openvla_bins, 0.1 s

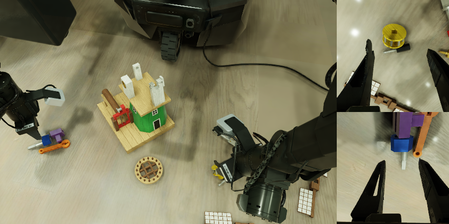R -366 50 666, -1 59 81, 43 74 -52, 41. L 152 129 584, -16 26 95, 89 -38 25, 62. Camera 642, 0 -58 -82

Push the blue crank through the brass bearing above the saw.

128 128 128 128 128 128 101 127 128 129 128 129 131 154
